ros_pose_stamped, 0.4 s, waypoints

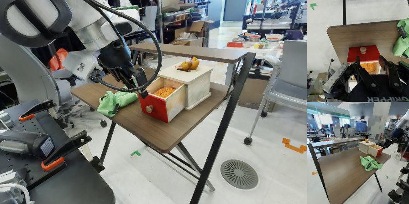R 541 -100 113, 39 1 -92, 0 100 1, 55. Camera 305 -459 323, 54 67 -50, 74 -67 -9
pose: {position: {x: 0.5415, y: -0.1002, z: 0.1134}, orientation: {x: 0.001, y: 0.980, z: 0.006, w: 0.198}}
gripper: {position: 0.0546}

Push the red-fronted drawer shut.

pose: {position: {x: 0.5516, y: -0.1023, z: 0.0607}, orientation: {x: -0.004, y: 0.976, z: 0.002, w: 0.216}}
gripper: {position: 0.0541}
